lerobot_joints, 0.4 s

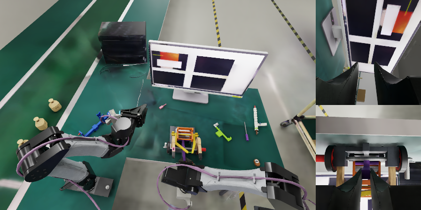R joints 84 126 90 -45 35 -105, 170 11 58, 58 6 -81, -11 99 0, 12. L joints -41 77 21 49 -39 -99, 333 231 201, 100 -4 -9, 9 9 99, 24. Camera -141 80 869, 60 11 -79, 18 -98 0
{"right_j1.pos": 84.2, "right_j2.pos": 125.9, "right_j3.pos": 89.6, "right_j4.pos": -45.0, "right_j5.pos": 34.7, "right_j6.pos": -105.2, "right_grip.pos": 14, "left_j1.pos": -41.3, "left_j2.pos": 76.8, "left_j3.pos": 20.9, "left_j4.pos": 49.3, "left_j5.pos": -39.1, "left_j6.pos": -99.4, "left_grip.pos": 28}

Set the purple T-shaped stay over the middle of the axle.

{"right_j1.pos": 83.0, "right_j2.pos": 127.3, "right_j3.pos": 89.3, "right_j4.pos": -42.9, "right_j5.pos": 34.1, "right_j6.pos": -106.2, "right_grip.pos": 0, "left_j1.pos": -41.3, "left_j2.pos": 76.8, "left_j3.pos": 20.9, "left_j4.pos": 49.3, "left_j5.pos": -39.1, "left_j6.pos": -99.4, "left_grip.pos": 28}
